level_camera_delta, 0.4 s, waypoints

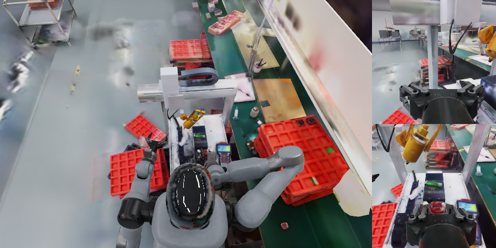R 109 1205 559, -7 67 74, 100 1 9, 42. L -184 1226 702, 20 26 95, 98 0 -20, 102. Camera 1407, -1 85 53, 100 1 0

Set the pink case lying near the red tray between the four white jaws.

R488522500500500500481
